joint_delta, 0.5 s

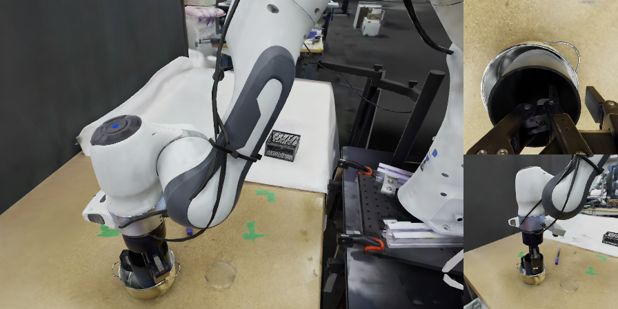R joints 17 45 14 -101 -16 145 -12, 567 320 86, 0 -1 -100, -77 64 0, 35. Camera 324 585 622, 23 -77 -59, -96 -29 0

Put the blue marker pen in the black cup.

R464436523516582382546504
